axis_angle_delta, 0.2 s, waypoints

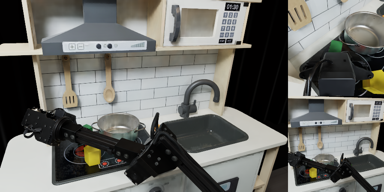R 429 221 41, 50 -62 -61, -76 -64 2, 47. Camera -95 293 352, 83 -42 -37, -44 -90 3

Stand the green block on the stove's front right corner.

position: 0.4 -0.4 -0.7; rotation: 0.85 0.46 -0.25 1.5; gripper: 4.8
